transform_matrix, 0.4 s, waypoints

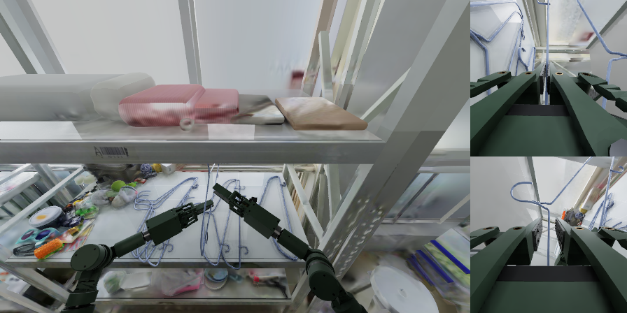R 500 55 222, 57 80 19, 31 0 -95, 23. L 526 100 118, 57 -82 -1, 1 0 100, 4. Base. Camera 107 0 622, 83 0 -55, 0 -100 0
right matrix: 0.759 0.312 0.572 0.500 -0.601 -0.001 0.799 0.055 0.250 -0.950 0.187 0.222; gripper: 0.023
left matrix: 0.822 0.007 0.570 0.526 0.570 -0.004 -0.822 0.100 -0.004 1.000 -0.008 0.118; gripper: 0.004
base: 0.000 0.000 0.000

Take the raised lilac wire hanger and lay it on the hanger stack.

right matrix: 0.761 0.303 0.574 0.501 -0.600 -0.009 0.800 0.082 0.248 -0.953 0.175 0.222; gripper: 0.024
left matrix: 0.821 0.008 0.571 0.526 0.571 -0.003 -0.821 0.100 -0.005 1.000 -0.007 0.118; gripper: 0.000
